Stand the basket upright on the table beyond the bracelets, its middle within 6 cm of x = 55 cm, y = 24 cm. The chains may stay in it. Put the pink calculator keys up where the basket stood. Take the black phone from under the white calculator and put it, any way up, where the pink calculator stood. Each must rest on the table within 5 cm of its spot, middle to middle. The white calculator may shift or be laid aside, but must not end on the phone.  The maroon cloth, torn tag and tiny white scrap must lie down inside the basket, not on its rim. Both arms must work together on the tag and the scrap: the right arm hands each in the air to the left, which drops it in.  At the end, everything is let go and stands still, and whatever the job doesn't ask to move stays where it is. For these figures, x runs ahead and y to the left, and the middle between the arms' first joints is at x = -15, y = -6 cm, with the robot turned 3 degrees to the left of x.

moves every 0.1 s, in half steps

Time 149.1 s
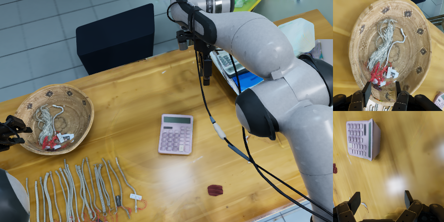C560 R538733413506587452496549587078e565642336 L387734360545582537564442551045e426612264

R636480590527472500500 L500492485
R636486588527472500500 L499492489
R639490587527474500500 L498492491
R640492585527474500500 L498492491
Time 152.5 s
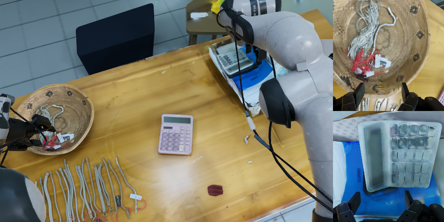C560 R587746447518597483470522593078e580648343 L405736360540587528574451547066e434607263

R505524485 L602494472494512515500
R504518487 L603496470494512515500
R504514487 L600496471494512513500
R503512488 L600496471494512513500
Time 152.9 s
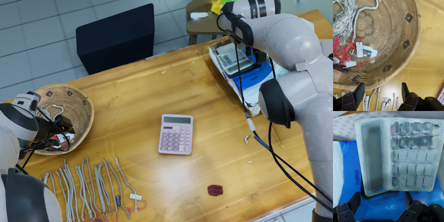C560 R588749447518597483470522593078e580648343 L420737359536590523580457542066e440604261

R503510488 L598496471494514513500
R503510488 L596498470494512515500
R501508488 L596498472495512515500
R501506490 L598498473495512515500
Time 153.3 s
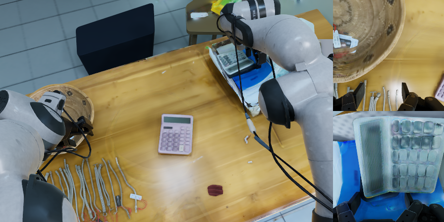C560 R588750447518597483470522593078e580648343 L435738358531593518586464537066e446602260

R501504490 L596498472494512513500
R503502490 L596498472494512513500
R503502490 L594498472494512513500
R503502490 L591498473494512513500
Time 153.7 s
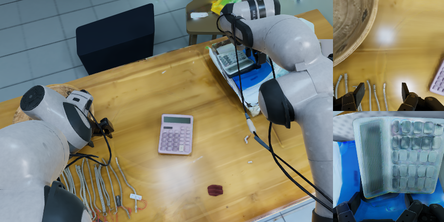C560 R588750447518597483470522593078e580648343 L450739357526596514591471531066e452601259

R503502490500502500472 L591500473494512515500
R503500490500502500472 L591500475494512515500
R503498490500502500475 L591500475495512515500
R507502492500502500484 L590500477496512513500
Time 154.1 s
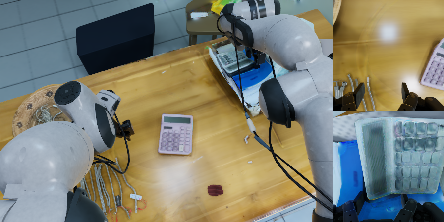C560 R588750446518597483470521593066e580647343 L464740356520598509595478524066e457601258

R505502491498502499484 L590500477496512513500
R505502491498502499484 L586502478494512513500
R506496493 L586504478494512515500
R506490493 L587506482494512515500
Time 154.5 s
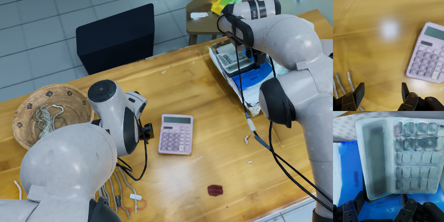C560 R588750446518597483470521593066e580647343 L478740354514599506597485518066e462601258

R506484493 L588506486494512515500
R506478495 L589508489492512514500
R503470497 L588512491492512514500
R502464499 L579514492490512514500
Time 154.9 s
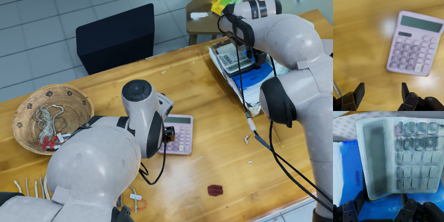C560 R588750445518597483471522593066e580645343 L493740352508600505599491510066e468602258

R505460491 L575516493490510514500
R505456485 L573514494489510516500
R507458471 L556514496492508514500
R508460459 L540512497492506512500
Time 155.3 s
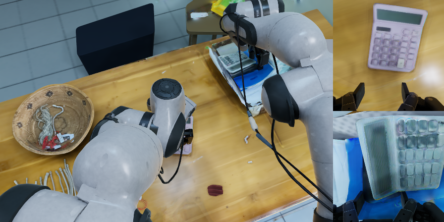C560 R590748443518597482472523593066e580642341 L505741351503600502600497505066e473604259

R508464450 L518510497493502508500
R508468444 L501508498494500507500
R509470440 L490506497494500505500
R512470437 L488504497494500505500
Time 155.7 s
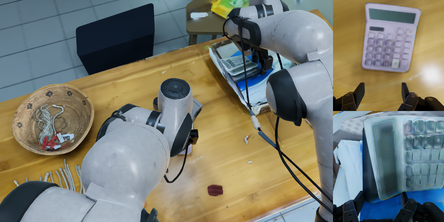C560 R592747435518597482472523593066e579633337 L507742351502600502600498504066e474605260

R516466434 L488504497494500505500
R521462429 L490502497494500505500
R523458430 L496502499
R523456436
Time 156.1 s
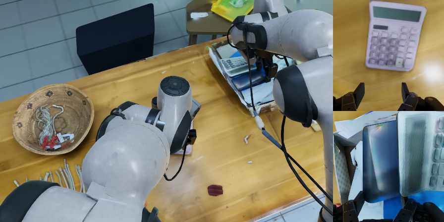C560 R594745425518597481472523593066e579624332 L506742351500600499600500504066e475606260

R518456447
R513460464
R509462476
R506464487
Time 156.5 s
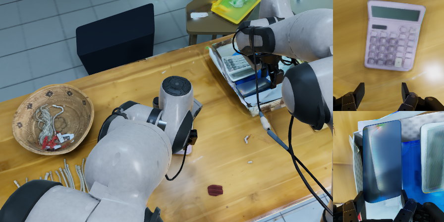C560 R597743417518596480472524593066e580617327 L506742351500600499600500504066e475606261

R504464493
R505466497
R504466499
R506466502
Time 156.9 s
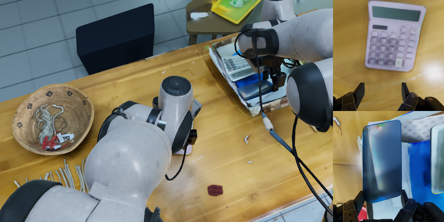C560 R597742413518596480472524593066e581614325 L506742351500600499600500504066e475606261

R505466504
R503468509
R502470515
R500470521506498500490
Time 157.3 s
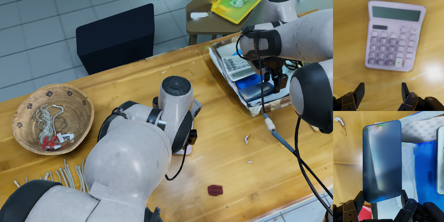C560 R598741411517596480472524593066e581612323 L506742351500600499600500504066e475606261

R501472523506498500490
R501472525
R500476521
R499482516
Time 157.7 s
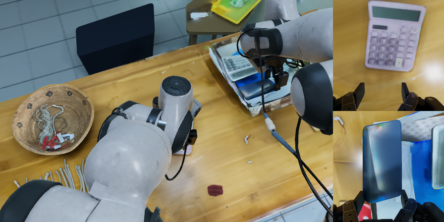C560 R598738413518597483471522593066e581611322 L506742351500600499600500504066e475606261

R500492513
R500500508
R501504504
R499506502
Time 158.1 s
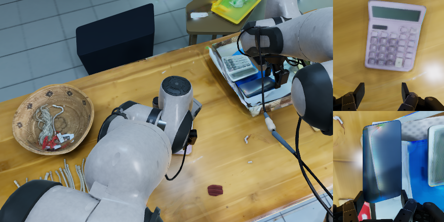C560 R598737414518597484471521593066e581611322 L506742351500600499600500504066e475606261

R499506502
R499506502
R499506502
R499504502
R500504500
hold
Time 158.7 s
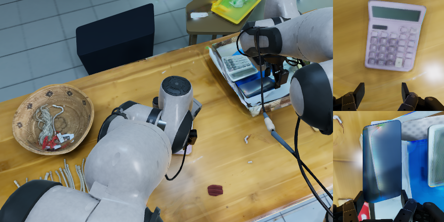C560 R598738414518597483470522593066e581612322 L506742351500600499600500504066e475606261

hold
hold
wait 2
R513500483
R527500466499502502490
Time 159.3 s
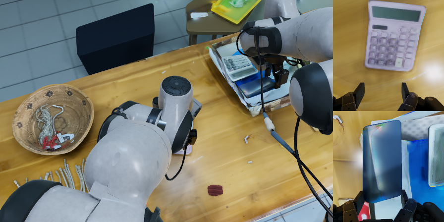C560 R598738414518597483471522593066e581611322 L506742351500600499600500504066e475606261

R558500425498502506490
R581500388498502508490
R597496362501502511490
R601490349502502513490
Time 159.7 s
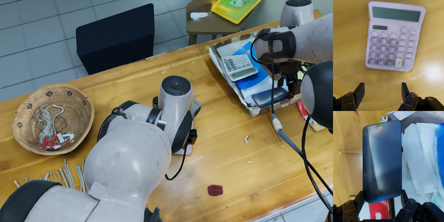C560 R611740402516596479473525593066e586607318 L506742351500600499600500504066e475606261

R593498340504500514490
R584508337505498512490
R565524350505498510490
R551538363505496510490
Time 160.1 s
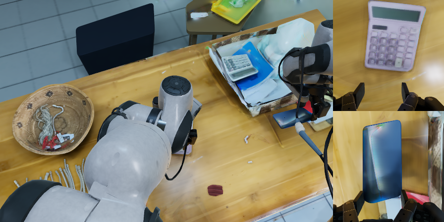C560 R626743381511597477473525593066e593600310 L506742351500600499600500504066e475606260

R524548405506496508490 L517502484
R507554442507496504490 L534504470
R495550474506496502490 L571508438500498500500
R488550490506498502490 L599510413
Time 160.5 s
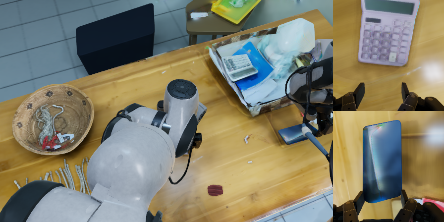C560 R629750372509597477472524593066e595600309 L512743346501600497600499505066e476606259

R488544499506498502490 L621514396504498501500
R494538500506498502490 L628516392506498502500
R496530501 L618540399506498502500
R496524501 L606564410508498502500
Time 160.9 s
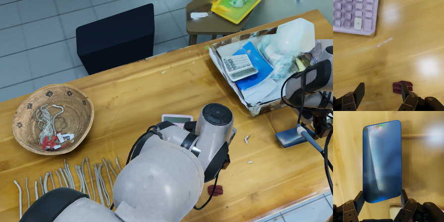C560 R629755371510597478472524593066e594602313 L532746329501600496600499506066e482605255

R496516501 L575580439508498502500
R495510503 L551590463508498502500
R495506503505498504518 L526578491506500502500
R495506503505498504518 L512562510506500502500
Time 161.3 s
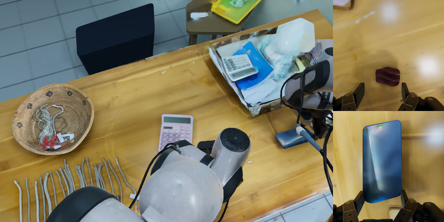C560 R629756371510597478472524593070e594602313 L539755320500600497600500508066e487607255

R495504503506500502518 L505540518506500500500
R495504503506500502509 L506524523506500500500
R496504501 L508516523506502500500
R495504496 L508514523506502500500
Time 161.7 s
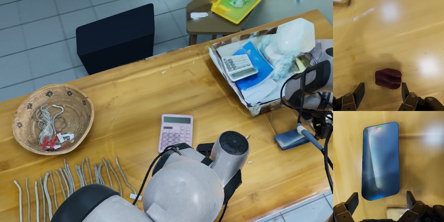C560 R628757372509597480471522593084e595602313 L539758319500600497600500508066e488609256

R498502493 L508514523506502500500
R498500493 L506514523506502500500
R499498496 L504514520
R498496499 L502512513
